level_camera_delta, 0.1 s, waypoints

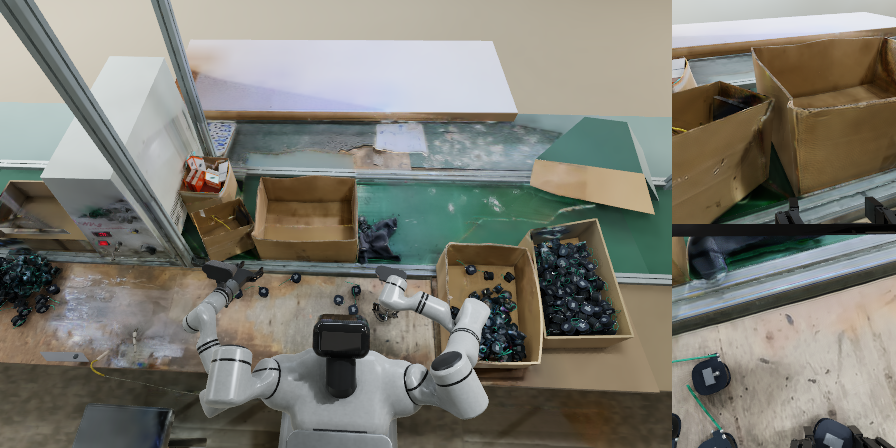R 168 1301 447, 4 99 14, 96 1 -29, 36. L -302 1211 585, 24 60 77, 95 2 -31, 66. Camera 1323, 0 85 53, 100 0 0

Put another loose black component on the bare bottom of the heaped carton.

R501488499500500500464
